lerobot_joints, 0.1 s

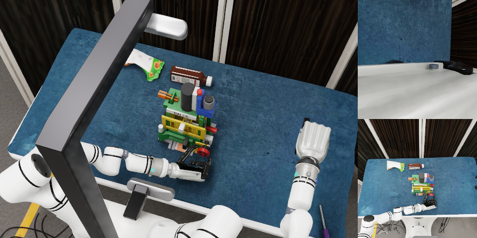R joints -20 -88 85 -116 -20 10 -98, 425 -387 281, 45 31 -84, 88 1 48, 48, tips -14 69 142, -26 133 141, -27 81 80, -45 84 77, -63 89 72. L joints -49 -122 -27 -53 -27 -30 -80, 381 -102 68, 97 -21 -10, -23 -85 -47, 56, tips 12 67 143, 25 138 142, 30 85 81, 49 88 78, 67 93 74. Camera -295 -242 1502, 47 16 -87, 31 -95 0
{"right_j1.pos": -19.6, "right_j2.pos": -88.4, "right_j3.pos": 84.7, "right_j4.pos": -115.7, "right_j5.pos": -19.9, "right_j6.pos": 9.8, "right_j7.pos": -98.1, "right_grip.pos": 47, "right_thumb_x.pos": -14.4, "right_thumb_y.pos": 69.4, "right_thumb_z.pos": 142.0, "right_index_x.pos": -26.4, "right_index_y.pos": 132.9, "right_index_z.pos": 141.2, "right_middle_x.pos": -27.2, "right_middle_y.pos": 80.6, "right_middle_z.pos": 80.3, "right_ring_x.pos": -45.2, "right_ring_y.pos": 84.1, "right_ring_z.pos": 76.9, "right_little_x.pos": -63.2, "right_little_y.pos": 88.6, "right_little_z.pos": 71.8, "left_j1.pos": -48.6, "left_j2.pos": -122.3, "left_j3.pos": -26.7, "left_j4.pos": -53.3, "left_j5.pos": -27.3, "left_j6.pos": -29.5, "left_j7.pos": -80.2, "left_grip.pos": 54, "left_thumb_x.pos": 11.9, "left_thumb_y.pos": 67.3, "left_thumb_z.pos": 142.8, "left_index_x.pos": 24.7, "left_index_y.pos": 137.9, "left_index_z.pos": 141.8, "left_middle_x.pos": 30.4, "left_middle_y.pos": 85.3, "left_middle_z.pos": 81.1, "left_ring_x.pos": 48.8, "left_ring_y.pos": 88.4, "left_ring_z.pos": 78.5, "left_little_x.pos": 66.5, "left_little_y.pos": 93.2, "left_little_z.pos": 74.0}

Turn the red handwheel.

{"right_j1.pos": -19.6, "right_j2.pos": -88.4, "right_j3.pos": 84.7, "right_j4.pos": -115.7, "right_j5.pos": -19.9, "right_j6.pos": 9.8, "right_j7.pos": -98.1, "right_grip.pos": 52, "right_thumb_x.pos": -14.4, "right_thumb_y.pos": 69.9, "right_thumb_z.pos": 141.8, "right_index_x.pos": -26.4, "right_index_y.pos": 132.1, "right_index_z.pos": 141.1, "right_middle_x.pos": -27.2, "right_middle_y.pos": 80.6, "right_middle_z.pos": 80.3, "right_ring_x.pos": -45.2, "right_ring_y.pos": 84.1, "right_ring_z.pos": 76.9, "right_little_x.pos": -63.2, "right_little_y.pos": 88.6, "right_little_z.pos": 71.7, "left_j1.pos": -49.9, "left_j2.pos": -122.3, "left_j3.pos": -25.4, "left_j4.pos": -52.2, "left_j5.pos": -30.7, "left_j6.pos": -31.1, "left_j7.pos": -79.2, "left_grip.pos": 19, "left_thumb_x.pos": 11.8, "left_thumb_y.pos": 72.2, "left_thumb_z.pos": 141.6, "left_index_x.pos": 24.8, "left_index_y.pos": 130.0, "left_index_z.pos": 140.5, "left_middle_x.pos": 30.4, "left_middle_y.pos": 85.3, "left_middle_z.pos": 81.1, "left_ring_x.pos": 48.8, "left_ring_y.pos": 88.4, "left_ring_z.pos": 78.4, "left_little_x.pos": 66.5, "left_little_y.pos": 93.2, "left_little_z.pos": 74.0}
